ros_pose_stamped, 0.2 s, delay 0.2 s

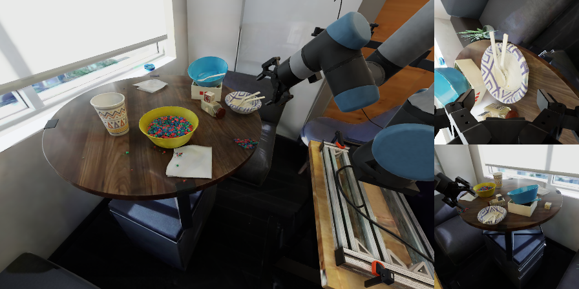R 396 -113 123, 51 -43 -74, -57 48 -67, 84. Camera 370 501 377, 21 -72 -66, -94 -34 8
pose: {position: {x: 0.3964, y: -0.1129, z: 0.1234}, orientation: {x: -0.395, y: 0.846, z: -0.326, w: 0.151}}
gripper: {position: 0.0845}

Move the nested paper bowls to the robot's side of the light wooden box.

finished: true
